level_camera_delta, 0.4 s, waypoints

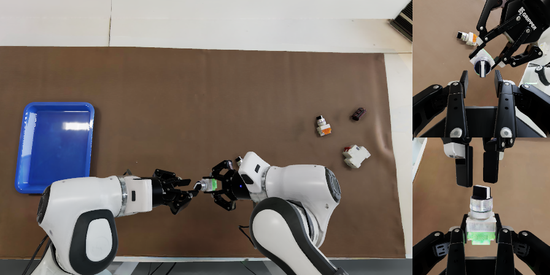R 19 697 -47, -70 71 -5, -6 1 100, 38. L -32 658 -53, 73 68 2, 52 -53 -67, 40. Camera 875, 2 99 14, 100 -2 0

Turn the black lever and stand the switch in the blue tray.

R500500500500500500462 L513505504499501499499
